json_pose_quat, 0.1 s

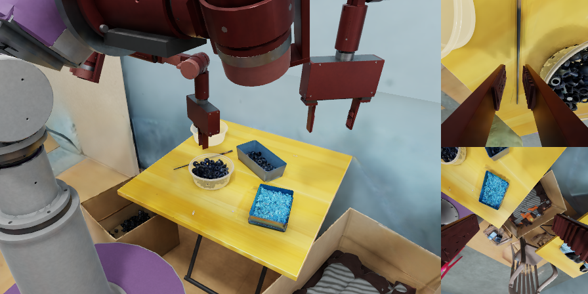R 380 -402 300, 0 0 -100, 66 -75 0, 92. L 443 26 68, 0 0 -100, -45 -89 0, 20. Camera -318 -553 654, 70 47 -53, 55 -83 0
{"right": {"position": [0.380, -0.402, 0.300], "rotation": [0.001, -0.935, -0.355, -0.001], "gripper": 0.092}, "left": {"position": [0.443, 0.026, 0.068], "rotation": [0.002, -0.973, 0.233, 0.001], "gripper": 0.020}}

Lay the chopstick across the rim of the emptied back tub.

{"right": {"position": [0.381, -0.402, 0.300]}, "left": {"position": [0.441, 0.022, 0.056], "rotation": [0.005, -0.972, 0.234, 0.001]}}
